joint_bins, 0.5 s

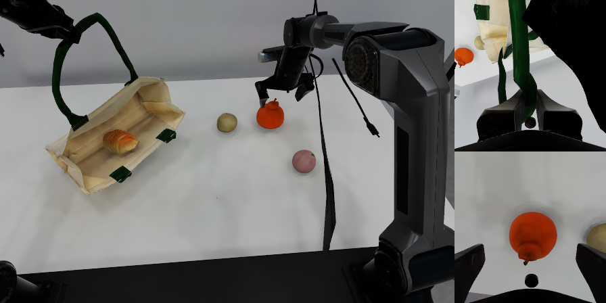R joints 5 131 -100 1 53 -3, 487 -212 128, 22 2 -97, -19 98 -2, 99. L joints -3 88 -84 -19 56 33, 406 237 370, 56 -30 -77, 47 88 0, 14. Camera -119 -32 623, 65 -3 -76, -6 -100 0

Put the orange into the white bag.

128 134 121 128 129 128 255 128 128 128 128 128 128 0
